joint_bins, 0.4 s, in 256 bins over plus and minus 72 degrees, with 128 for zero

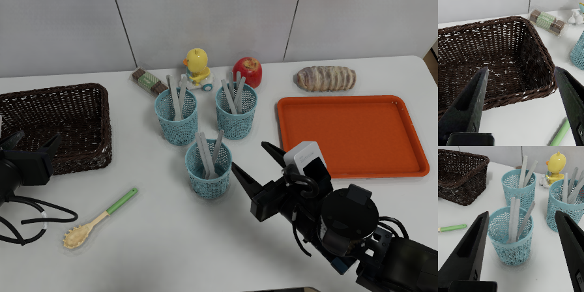R joints 53 82 -34 -36 -19 12, 256 -73 217, 83 53 -16, 53 -85 -8, 59. L joints -9 77 -49 0 0 0, 329 274 207, 89 -16 -43, -17 -98 0, 59. Camera 30 -2 661, 49 -4 -87, -8 -100 0

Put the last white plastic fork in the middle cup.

done
